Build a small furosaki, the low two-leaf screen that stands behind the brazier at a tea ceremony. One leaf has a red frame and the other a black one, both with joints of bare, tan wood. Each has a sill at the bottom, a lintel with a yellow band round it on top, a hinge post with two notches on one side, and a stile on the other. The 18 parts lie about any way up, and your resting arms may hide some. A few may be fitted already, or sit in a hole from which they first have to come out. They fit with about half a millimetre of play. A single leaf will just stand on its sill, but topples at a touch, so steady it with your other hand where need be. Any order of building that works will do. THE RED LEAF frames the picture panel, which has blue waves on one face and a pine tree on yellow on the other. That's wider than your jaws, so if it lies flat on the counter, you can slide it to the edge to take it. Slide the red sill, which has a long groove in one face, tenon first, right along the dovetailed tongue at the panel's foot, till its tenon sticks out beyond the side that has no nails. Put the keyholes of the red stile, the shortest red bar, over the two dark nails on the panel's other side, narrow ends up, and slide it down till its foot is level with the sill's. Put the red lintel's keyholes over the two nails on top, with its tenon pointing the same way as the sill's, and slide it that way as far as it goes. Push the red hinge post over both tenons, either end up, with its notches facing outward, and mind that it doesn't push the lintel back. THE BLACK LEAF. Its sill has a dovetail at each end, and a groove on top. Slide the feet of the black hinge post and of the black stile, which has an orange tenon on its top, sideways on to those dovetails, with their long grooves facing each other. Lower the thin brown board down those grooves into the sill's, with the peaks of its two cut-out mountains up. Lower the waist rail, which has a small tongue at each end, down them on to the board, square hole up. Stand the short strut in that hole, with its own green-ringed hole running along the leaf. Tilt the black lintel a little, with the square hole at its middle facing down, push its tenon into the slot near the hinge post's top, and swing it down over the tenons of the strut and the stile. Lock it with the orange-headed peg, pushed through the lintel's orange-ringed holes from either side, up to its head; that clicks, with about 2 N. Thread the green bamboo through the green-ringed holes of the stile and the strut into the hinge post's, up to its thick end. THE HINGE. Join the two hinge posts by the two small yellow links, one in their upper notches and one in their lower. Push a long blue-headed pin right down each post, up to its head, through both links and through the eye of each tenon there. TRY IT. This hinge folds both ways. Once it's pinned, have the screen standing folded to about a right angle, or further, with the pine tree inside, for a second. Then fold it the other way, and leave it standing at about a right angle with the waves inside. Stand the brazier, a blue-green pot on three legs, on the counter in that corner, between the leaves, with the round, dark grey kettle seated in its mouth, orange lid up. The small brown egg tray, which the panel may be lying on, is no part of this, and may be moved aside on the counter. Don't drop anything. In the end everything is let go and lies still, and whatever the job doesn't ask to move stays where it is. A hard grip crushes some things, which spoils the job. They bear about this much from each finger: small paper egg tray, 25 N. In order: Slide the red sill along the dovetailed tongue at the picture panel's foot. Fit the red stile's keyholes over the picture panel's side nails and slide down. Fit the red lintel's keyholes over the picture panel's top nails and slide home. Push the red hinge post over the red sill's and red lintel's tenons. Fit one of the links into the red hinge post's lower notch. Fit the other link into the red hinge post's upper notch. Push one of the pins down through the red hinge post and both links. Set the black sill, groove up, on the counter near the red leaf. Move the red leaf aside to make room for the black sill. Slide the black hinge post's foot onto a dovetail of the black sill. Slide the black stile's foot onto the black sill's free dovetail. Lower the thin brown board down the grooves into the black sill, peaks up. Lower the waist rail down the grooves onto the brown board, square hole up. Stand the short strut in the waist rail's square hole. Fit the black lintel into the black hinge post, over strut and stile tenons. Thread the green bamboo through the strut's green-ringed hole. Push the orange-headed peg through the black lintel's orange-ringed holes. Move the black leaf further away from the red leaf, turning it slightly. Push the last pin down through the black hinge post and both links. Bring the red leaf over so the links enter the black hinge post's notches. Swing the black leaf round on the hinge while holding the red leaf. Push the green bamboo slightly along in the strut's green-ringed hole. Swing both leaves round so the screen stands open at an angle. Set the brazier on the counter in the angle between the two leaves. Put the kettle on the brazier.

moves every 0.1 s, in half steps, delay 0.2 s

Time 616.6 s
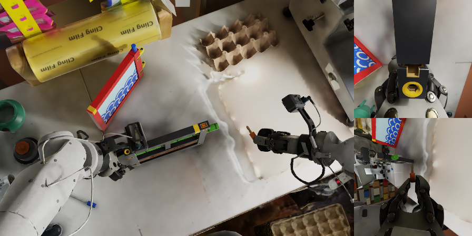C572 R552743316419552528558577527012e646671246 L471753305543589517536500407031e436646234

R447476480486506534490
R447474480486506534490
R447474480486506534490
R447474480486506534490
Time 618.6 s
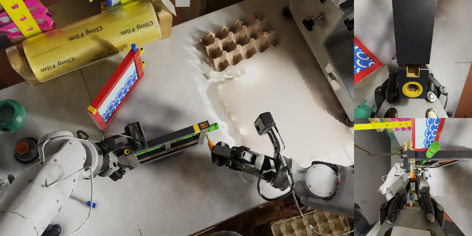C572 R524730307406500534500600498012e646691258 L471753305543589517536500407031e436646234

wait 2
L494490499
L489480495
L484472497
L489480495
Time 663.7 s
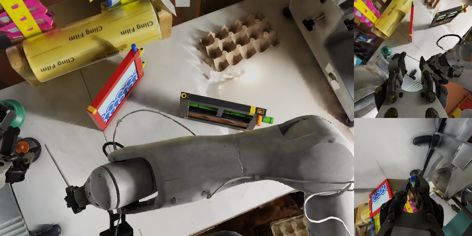C572 R448717276446584495423448463011e559652287 L437671296529576557589501454032e420635183

R509434523479528510490
R521446533477528511490
R530454539477528511490e555478492
R539464545477528511490e560478489
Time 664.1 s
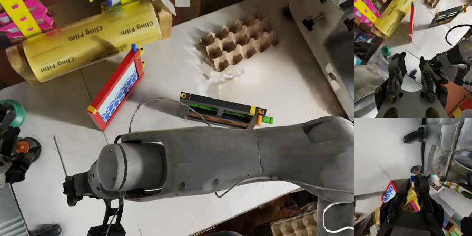C572 R450705279440580493421440489011e565646284 L437671296529576557589501454032e420635183

R544466551479528510490
R544468551477528509490
R542468550477528511490
R542468550477528511490
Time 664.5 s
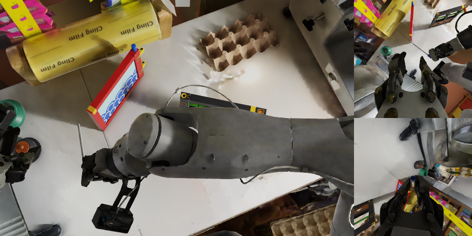C572 R458700288434575491425436516011e577644284 L437671296529576557589501454032e420635183

R544468551477528509490e553496491
R542468550477528509490e552496487
R542468550477530509490
R544468551477530509490
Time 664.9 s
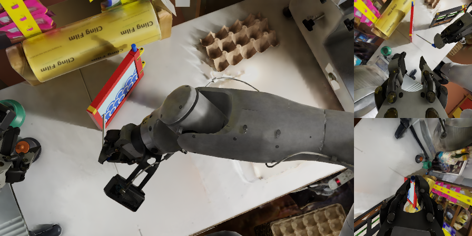C572 R467697298428569491434437542011e588645284 L437671296529576557589501454032e420635183

R545468549477528509490
R544466551477528511490
R544468551477528511490
R544468551477528509490
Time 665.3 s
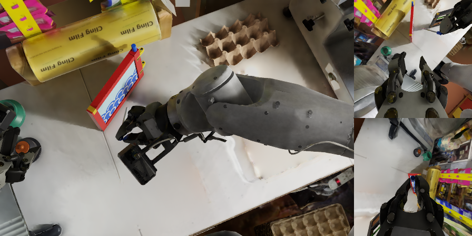C572 R476693307423564495449445566011e597646282 L437671296529576557589501454032e420635183

R545468549477528509490
R544466551477528509490
R544466551477528509490
R544466551477530509490
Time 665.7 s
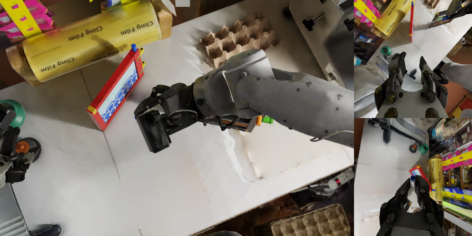C572 R485689316419559499467457584011e605648280 L437671296529576557589501454032e420635183

R546468551479530510490
R546468551479528510490
R546466551477528509490
R526474532489516506490
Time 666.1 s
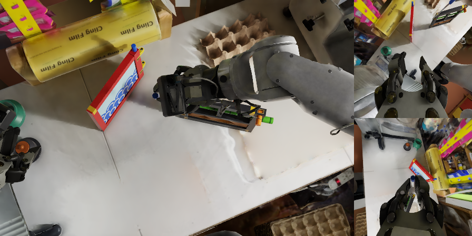C572 R495685326417555505487472595011e611650278 L437671296529576557589501454032e420635183

R523476528490514506490
R525476528487518505490
R530476533489518506490
R517480518495510505490
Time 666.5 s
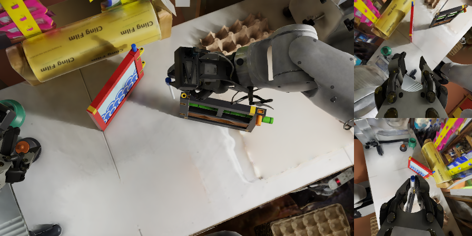C572 R501682333416553510502484599011e614651277 L437671296529576557589501454032e420635183

R513482515495508503490
R513480515493508503490
R513480517495510503490
R511482515497508503490
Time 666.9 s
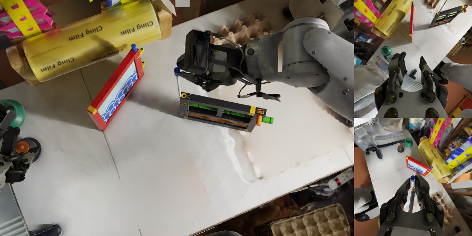C572 R505681337416552513510492599011e616651276 L437671296529576557589501454032e420635183

R510484510497506503490
R510484512497506503490
R508484510497506503490
R508482510497506503490
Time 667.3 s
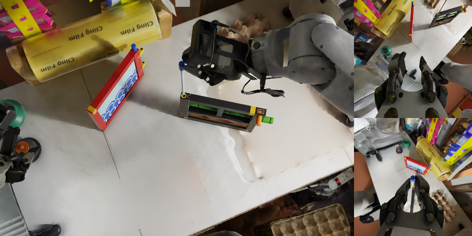C572 R507680339416552515515496599011e617652276 L437671296529576557589501454032e420635183

R507484508
R503486505
R500488502
R500488500
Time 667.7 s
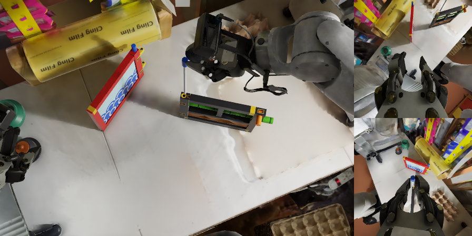C572 R509679341415551516518499598011e617652275 L437671296529576557589501454032e420635183

R500488500
R498490500
R498492500
R500496500
hold
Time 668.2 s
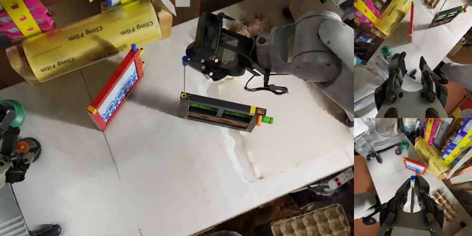C572 R509678341415551516518498598011e617652275 L437671296529576557589501454032e420635183

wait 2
L498506510e504496511
L493522533496496501500e513490536
L487546567489492502500e525482573
L490572594487492505500e538484609
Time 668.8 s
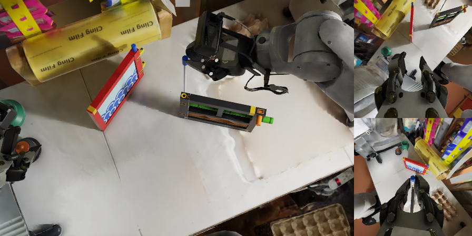C572 R509678341415550517518498598011e617652275 L437671298529576558589501454032e421634186

L497598614486494507500e548496635
L516620624486498509500e557514652
L538638625488504510500e566536658
L566648617490510508500e569556650
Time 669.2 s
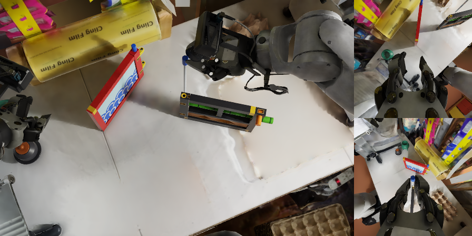C572 R509678341415550517518498598011e617652275 L437685318524581553591501458032e429633206

L582646600490514506500e569570632
L593632578493516503500e564574608
L582606555496514501500e551564577
L553568530496508501500e531542544
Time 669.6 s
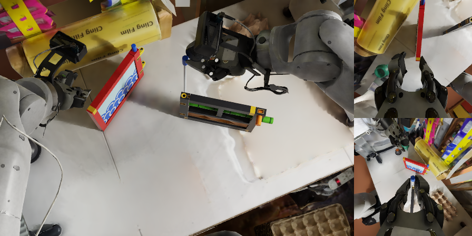C572 R509678341415550517518498598011e617652275 L448709338523585547588502452032e441641232

L520530513e513518517
L501508504
hold
hold
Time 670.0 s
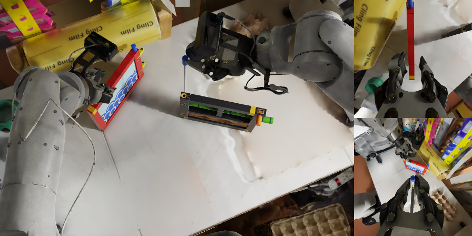C572 R509678341415550517518498598011e617652275 L461724346526586543584501446032e448650243

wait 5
L502506502502500500508
L503512507502500500508
L503518505500500500505
L503516507
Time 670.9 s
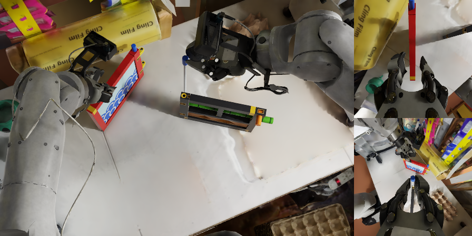C572 R509678341415550517518498598011e617652275 L460724346526586544585502447037e448650243

L501512506
L501512506
L501512506
L501510504
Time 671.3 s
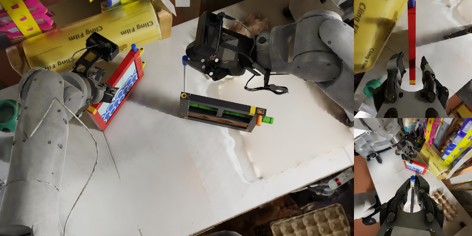C572 R509677341415550517518498598011e617652275 L461727348526586544585502447039e449652245

L501508504
L501508504
L503508505
L503508505
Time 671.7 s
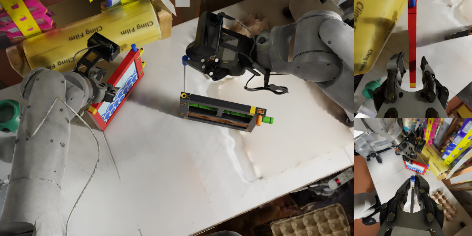C572 R509677341415550517518498598011e617652275 L461729349526586544585502447039e449654246

L501508504
L501508504
L501508504
L503508505
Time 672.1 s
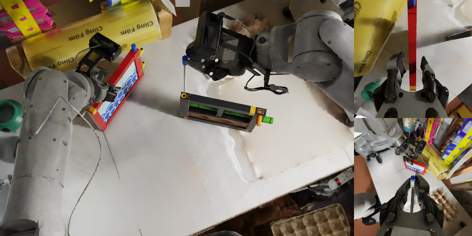C572 R509677341415550517518498598011e617652275 L462731349526586544585502447039e449655246

L503508505
L502506502
L500504502500500500468
L500502502500500500468
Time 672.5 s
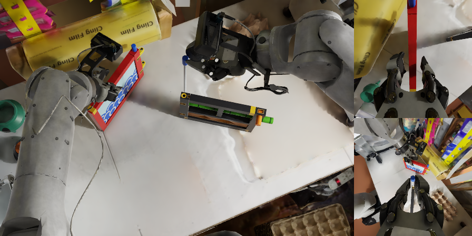C572 R509677341415550517518498598011e617652275 L462732350526586544585502447039e450657247

L500500500500500500479
L500500498500502500489
L500500498500502500489
L500500500500500500489
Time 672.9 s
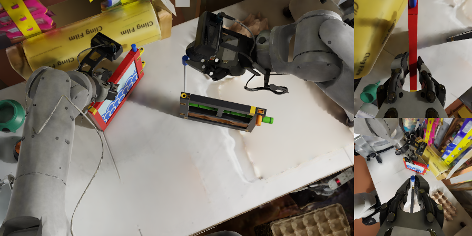C572 R509677341415550517518498598011e617652275 L462733351526586544585502447019e450657247

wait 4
L501488496
L504478493
L504468493
L504464499
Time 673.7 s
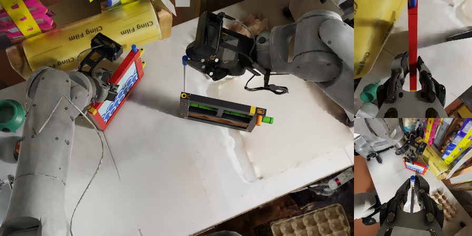C572 R509677341415550517518498598011e617652275 L462732350526586543584502446019e450656247

L508472493502502498490
L512484482
L513488476502502498490
L511484478502502498490
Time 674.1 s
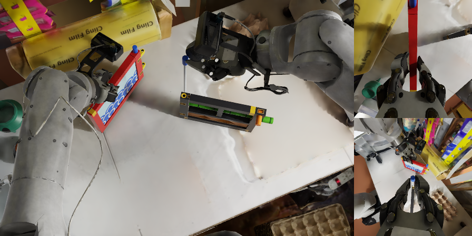C572 R509677341415550517518498598011e617652275 L463729347526587543584501446019e450653245

L507484485
L507488485504502501490
L510490482
L511492478502502498490
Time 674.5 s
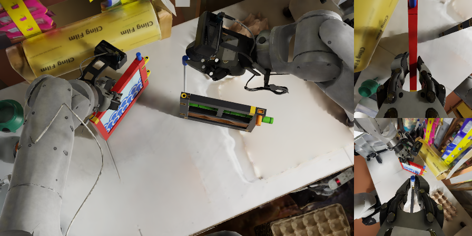C572 R509677341415550517518498598011e617652275 L466728342527586542583501444019e450647242

L511490478
L508490483502502498490
L508490483
L511490480502502500490
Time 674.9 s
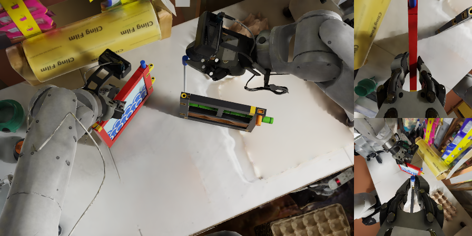C572 R509677341415550517518498598011e617652275 L468728337528586542582501443019e450643238

L511492478502504500490
L513490480
L510490484
L512490484502502498490
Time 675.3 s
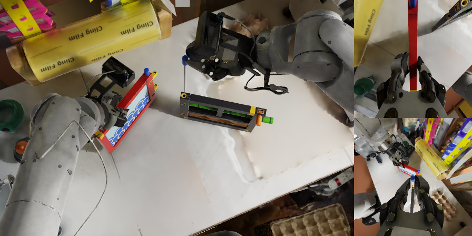C572 R509677341415550517518498598011e617652275 L470728332529586541581501441019e450640235

L512490482
L513492478502502498490
L513492478
L512490484502502498490
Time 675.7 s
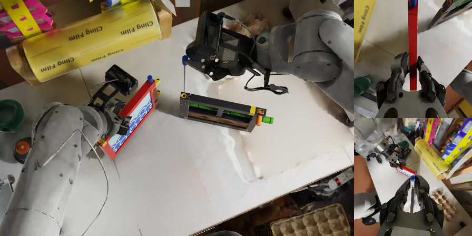C572 R509677341415550517518498598011e617652275 L472728327530586541580501440019e450637232

L512490484
L512490482502504498490
L513492478
L514490481
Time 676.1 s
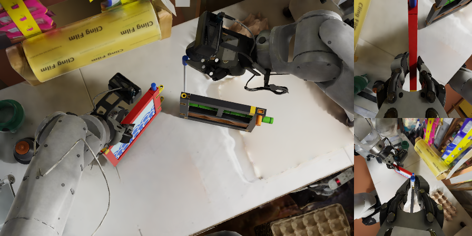C572 R509677341415550517518498598011e617652275 L474728323531586540579500439019e450634229

L512490484502502498490
L511492486
L509492488
L511492488502502500490
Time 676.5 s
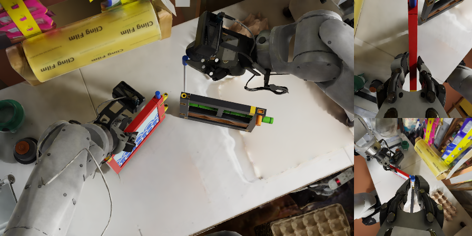C572 R509677341415550517518498598011e617652275 L476728318532586540578500438019e451632226

L510490492
L510492492504502499490
L508492493
L506492493
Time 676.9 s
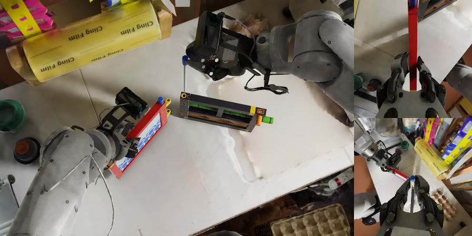C572 R509677341415550517518498598011e617652275 L477729314532586539578500437019e451631224

L507492495
L507492497502502498490
L506492499
L506492501
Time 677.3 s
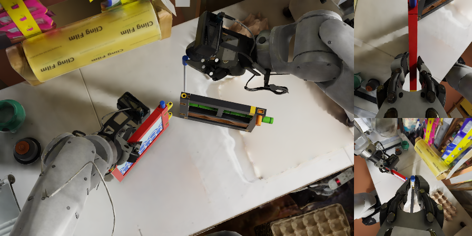C572 R509677341415550517518498598011e617652275 L478729312532586539577500437019e451630223

L508494502
L510496502
L510498502
L512498503
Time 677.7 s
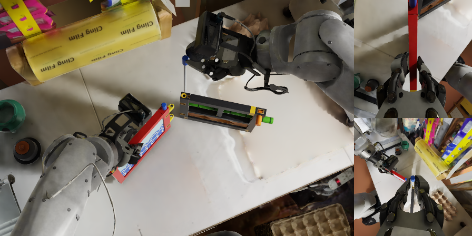C572 R509677341415550517518498598011e617652275 L479729311533586539577500436019e451629223

L512498503502502498490
L512498501
L510498500
L510498500
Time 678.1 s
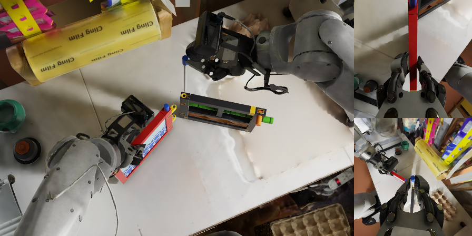C572 R509677341415550517518498598011e617652275 L481730311533586539577500436019e452629223

L507496504
L505494505
L503494505
L503494505
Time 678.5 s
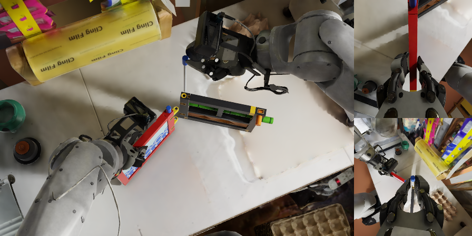C572 R509677341415550517518498598011e617652275 L482730310533586539576500435019e452629223

L503494505
L503494505
L501496504
L500496502
L500498502
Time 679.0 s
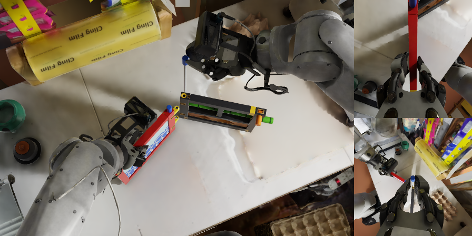C572 R509677341415550517518498598011e617652275 L482730311533586540576500435019e452629223

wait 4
L502504500
L503506503
L505508503500500502490
L507508504
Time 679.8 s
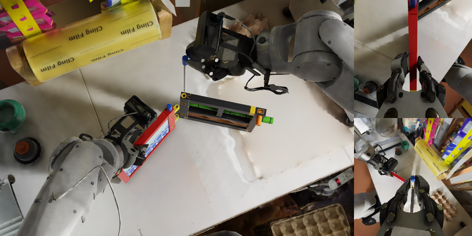C572 R509677341415550517518498598011e617652275 L482730311533585540576500435019e452629223

L507508504500498502490
L503506503
L502504500
hold
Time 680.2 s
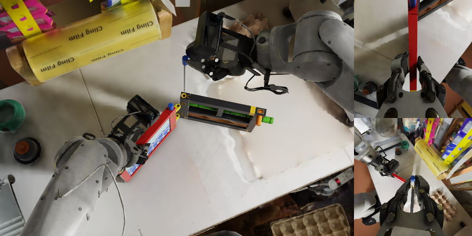C572 R509677341415550517518498598011e617652275 L483731312532586540577501436019e453630224

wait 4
L502500500
L503500503
L503500503
L503500503
L503502503
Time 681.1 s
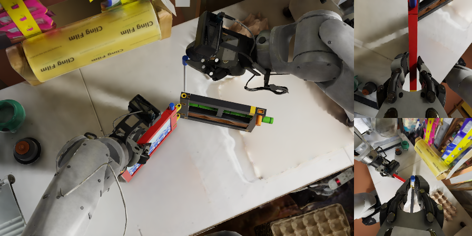C572 R509677341415550517518498598011e617652275 L484731312532586540577501436019e454630225

L503504503
L503504503
L503504503
L503502505
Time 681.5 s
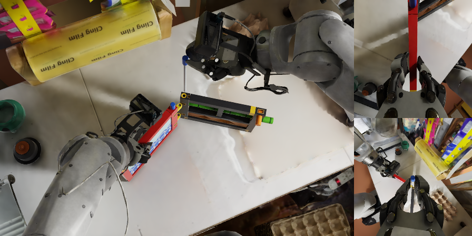C572 R509677341415550517518498598011e617652275 L484732313532586540577501436019e454630225

L503500505
L505498505
L505498503
L503500503
